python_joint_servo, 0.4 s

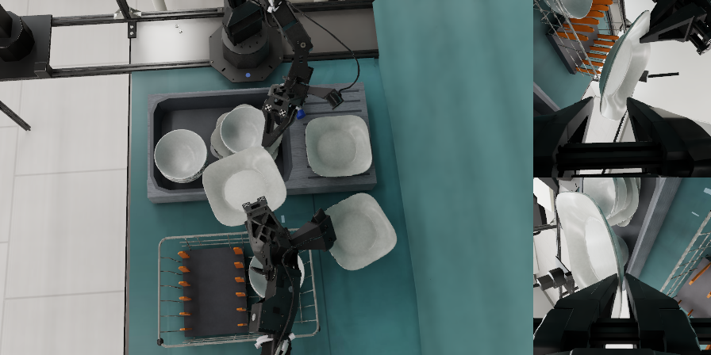R joints -10 -18 24 26 45 48, 8 -65 264, -19 67 -72, 25 -67 -69, 3. L joints 31 -21 39 -73 52 5, 41 93 270, -39 -83 -40, -18 -36 92, 33. Camera 14 -285 1275, 2 29 -96, 100 -6 0
right.servo_j([-0.181, -0.308, 0.423, 0.455, 0.784, 0.841])
right.gripper.move(0.003)
left.servo_j([0.534, -0.363, 0.672, -1.283, 0.913, 0.092])
left.gripper.move(0.033)

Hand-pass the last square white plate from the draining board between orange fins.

right.servo_j([-0.183, -0.096, 0.054, 0.434, 1.366, 0.415])
right.gripper.move(0.000)
left.servo_j([0.774, -0.476, 0.728, -1.168, 1.096, 0.061])
left.gripper.move(0.035)
